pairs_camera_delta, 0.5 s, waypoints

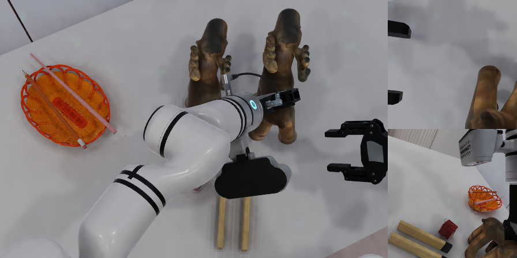R 209 32 853, -85 -1 52, -11 -97 -19, 45. L 132 -49 926, 44 -18 88, -86 18 47, 45. Camera 1002, 0 -32 -95

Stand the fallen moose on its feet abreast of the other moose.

R: position x=+0 y=+0 z=+0 rotation rx=+0.0 ry=-0.1 rz=+0.0 grip=+1 | L: position x=+8 y=+5 z=+16 rotation rx=+2.1 ry=+0.3 rz=+2.4 grip=-45
